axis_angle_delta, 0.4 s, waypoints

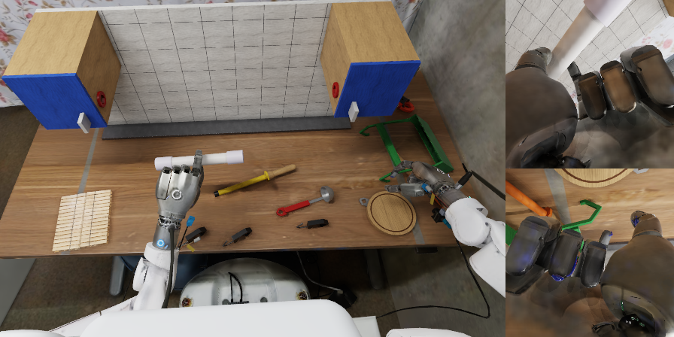R 444 -436 103, 25 39 -89, -82 58 3, 36, tips -47 -142 241, -43 -186 241, -19 -147 138, 2 -150 134, 22 -156 126. L 462 99 223, 91 -2 -41, 41 7 91, 23, tips -70 152 225, -71 186 226, -35 155 128, -17 158 123, 1 165 116. Camera 19 -17 903, 52 -2 -85, -5 -100 0

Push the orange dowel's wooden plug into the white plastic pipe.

right position: 2.5 -14.9 -5.6; rotation: -0.18 0.08 -0.98 24.5; gripper: 3.9; index: 0.0 0.1 0.0
left position: 0.0 0.0 0.0; rotation: 0.21 0.50 -0.84 0.2; gripper: 0.0; index: 0.0 0.0 0.0
